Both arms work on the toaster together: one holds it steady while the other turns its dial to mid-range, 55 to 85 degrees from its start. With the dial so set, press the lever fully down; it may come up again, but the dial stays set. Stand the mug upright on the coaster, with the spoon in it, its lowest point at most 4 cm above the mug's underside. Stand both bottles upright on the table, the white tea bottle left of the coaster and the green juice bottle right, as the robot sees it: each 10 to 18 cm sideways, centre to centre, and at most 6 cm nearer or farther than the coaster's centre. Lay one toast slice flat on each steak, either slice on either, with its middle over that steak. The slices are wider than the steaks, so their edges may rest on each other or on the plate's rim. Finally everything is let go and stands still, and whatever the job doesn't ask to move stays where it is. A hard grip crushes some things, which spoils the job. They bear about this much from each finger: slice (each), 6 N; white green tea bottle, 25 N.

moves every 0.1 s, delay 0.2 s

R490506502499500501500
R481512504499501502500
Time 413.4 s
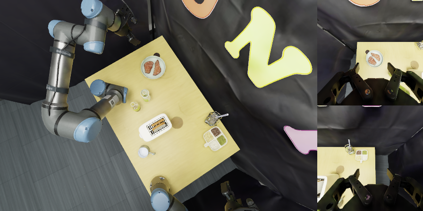C583 R591684165540588526555500416088 L470685369540589523553498415088

R463524508498501504500
R453531511497502505500
R441538513496501506500
R439539514496502506500
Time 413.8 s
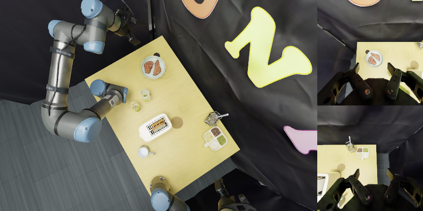C583 R586687166538589524554500416088 L470685369540589523553498415088

R437540514497502506500
R438540514497502506500
R438541514496502506500
R438541514496502507500
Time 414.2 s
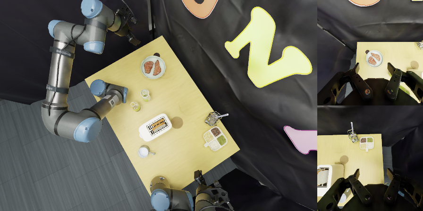C583 R561703172530593519552501414088 L470685369540589523553498415088

R437540514496502507500
R437540513497502507500
R437540514496502506500
R437541514496502506500
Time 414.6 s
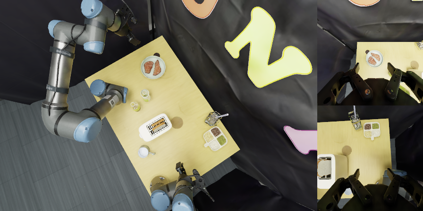C583 R538718178522596514550501413088 L470685369540589523553498415088

R437540514496502506500
R437541514496502507500
R437541514496502507500
R437541514496501506500
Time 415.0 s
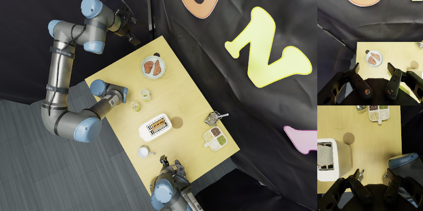C583 R518731182516598510548501412088 L470685369540589523553498415088

R437541513496501506500
R438540514496502506500
R443538513496502506500
R447535512497502505500
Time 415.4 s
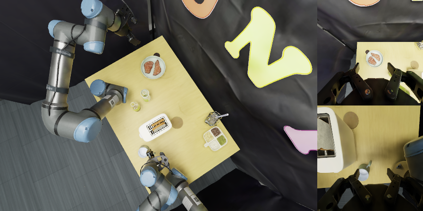C583 R493747189507600504546501411088 L470685369540589523553498415088

R461526508498501504500
R472519506498501503500
R487508502
R495504501
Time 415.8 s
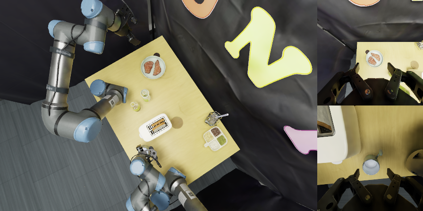C583 R475758193500600501544501410088 L470685369540589523553498415088

hold
hold
hold
hold
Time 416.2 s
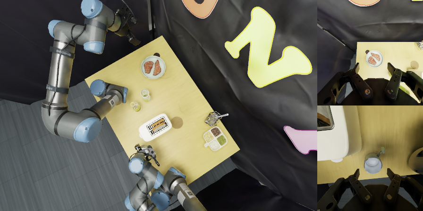C583 R473760193499600500544500410088 L470685369540589523553498415088

R500511499
R501521499
R501529499
R501528499
R500525499
R500523500
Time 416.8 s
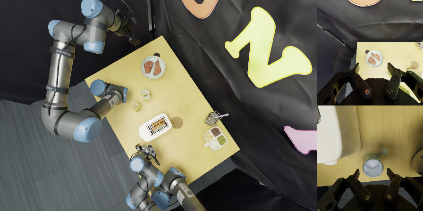C583 R473767193499600500544500410088 L470685369540589523553498415088

R500513500
R500506500
R500499500500500500473
R500500500500500500473
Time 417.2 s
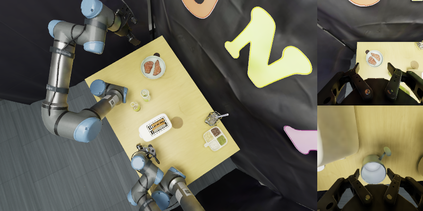C583 R473774193499600500544500410088 L470685369540589523553498415088

R500500500500500500474
R500500500500500500482
R500500500500500500482
R500500500500500500482
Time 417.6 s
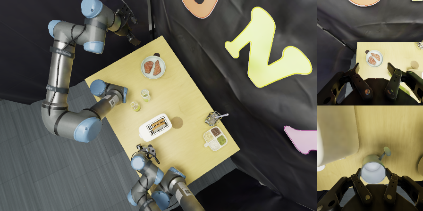C583 R473774193499600500544500410079 L470685369540589523553498415088

R503489499
R506477497
R520470498500498500490
R533472500500497500490
R552483505500494500490
R561491509501493500490
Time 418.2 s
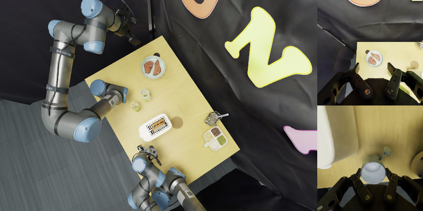C583 R478767192500600499545499411079 L470685369540589523553498415088

R571498513501492500490
R574499514500492500490
R574498522500492500490
R572497529500492501490
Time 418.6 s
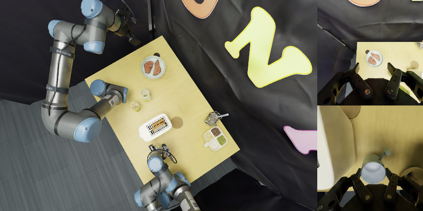C583 R497763194500600500551500414079 L470685369540589523553498415088

R567498540500492500490
R563498546500491500490
R555499554500491500490
R552498558500491500490
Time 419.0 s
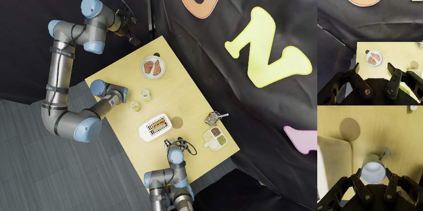C583 R526763205500600500561500421079 L470685369540589523553498415088

R540501565500491500490
R532503569500491500490
R509509567500491500490
R493512563500492500490
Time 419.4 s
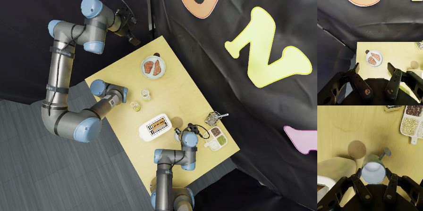C583 R543763227500600499569500428079 L470685369540589523553498415088

R482511545500494500490
R485508531501496500490
R491503513
R496501507
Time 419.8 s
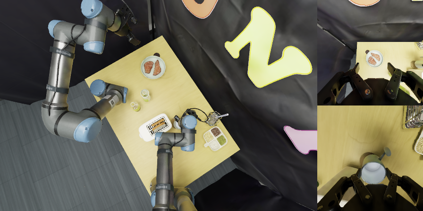C583 R543766246500600499575500434079 L470685369540589523553498415088

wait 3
R500507501
R500515500
R500518500
R500516499
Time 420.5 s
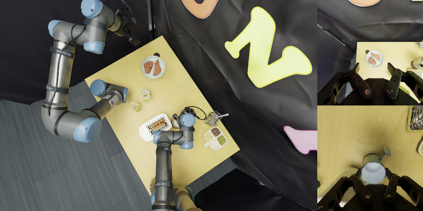C583 R541768249500600500577500436079 L470685369540589523553498415088

R500508500
R500504499
R500500499499500500514
R500501499499500500509
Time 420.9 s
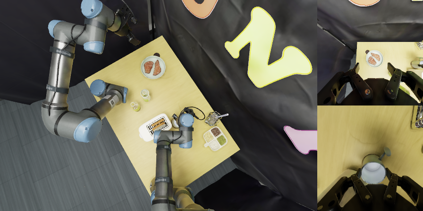C583 R541773249500600500577500436079 L470685369540589523553498415088

R500501500500500500509
hold
hold
hold
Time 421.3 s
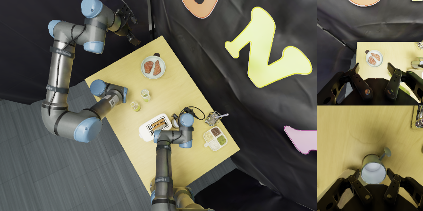C583 R541773249500600500577500436088 L470685369540589523553498415088

hold
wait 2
L502503488500500499460
L504506476499500498460
L507512454498500496460
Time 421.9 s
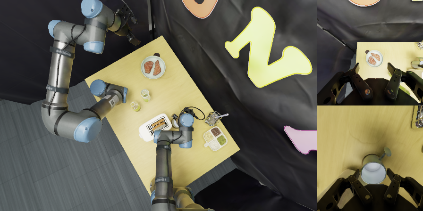C583 R541773249500600500577500436088 L470685369540589523553498415088

L509515441497499495471
L511519429497499494488
L512519426497499493495
R500488499 L511519425498499493500
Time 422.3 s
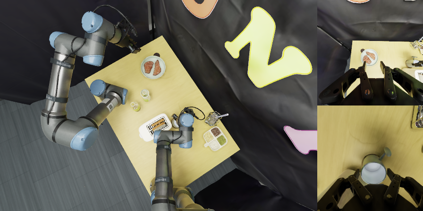C583 R541773249500600500577500436088 L472690352544587521553493415045

R500476499 L511519424497499493500
R497468494500501501460 L510520424497499494500
R495470488501501501460 L509522425497500494500
R487476470502503502460 L506525426497500493500
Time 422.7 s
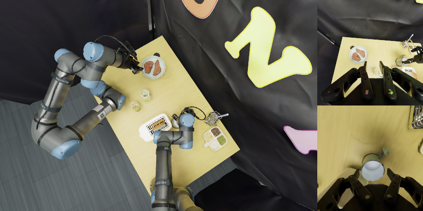C583 R541768249500600500576500436087 L476697325551584519553486417042

R482482456503504503460 L503527426497499493500
R474484440504506504460 L499531427497499493500
R472482435505507505460 L497533428497499494500
R463478436506508505470 L493537431497499493500
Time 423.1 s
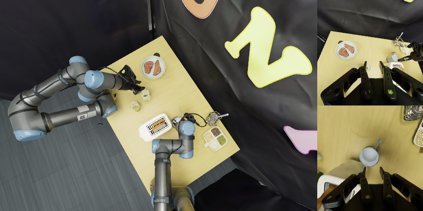C583 R536760237497600503574504433038 L477706299558580516552478418042

R457476441507508506485 L490538432497499493500
R443475462507509506495 L486542435497499493500
R434474479507509506500 L484543436497500494500
R428476505506509506500 L482545438497499494500
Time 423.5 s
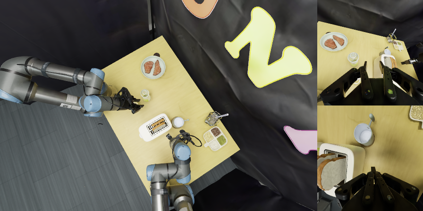C583 R522751216491599511566514426001 L474719274565575514551471419042

R429478518506508505500 L481545438497499494500
R435482528505507505500 L481546439497499494500
R439482528505506504500 L481546438497500494500
R453494524504505504500 L481546438497500494500
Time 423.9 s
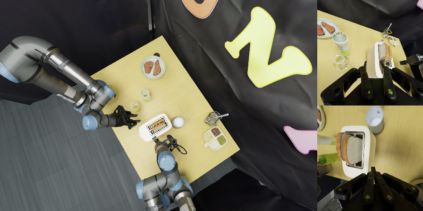C583 R497743217486597521556525421000 L468734251570570512550463421042

R462504522505505503500 L481545439497499493500
R482517515503505503500 L484549443497499493500
R495523509503504502500 L486554447497499493500
R503517503 L494560464497499494500
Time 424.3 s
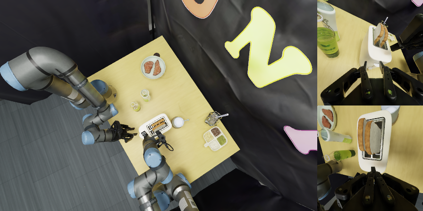C583 R480741226483595528550532419000 L461751229576565509547457423042

R501508501 L500561479497499493500
L505550495498499495500
L504536500499500497500
L502516502
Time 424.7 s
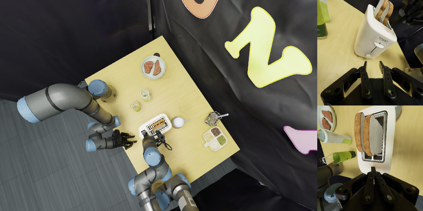C583 R480746228482594530547535419000 L459772217581559508544450425042

L501507502
hold
hold
hold
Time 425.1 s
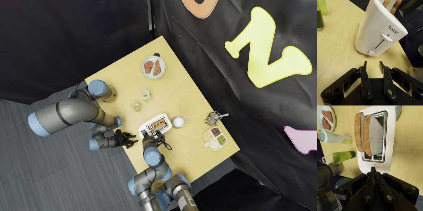C583 R480746228482594530547535419000 L459778217581557508543449426042

R500501500
R500502500
R500503500
R501504499
R501504499
R501504499
R500504500
R500504500
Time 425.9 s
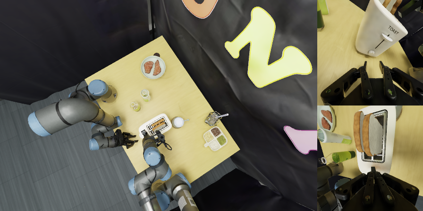C583 R480747228482594530547535419000 L459778217581558508543449426042

R500504500
R501504499
R501504499
R501504499
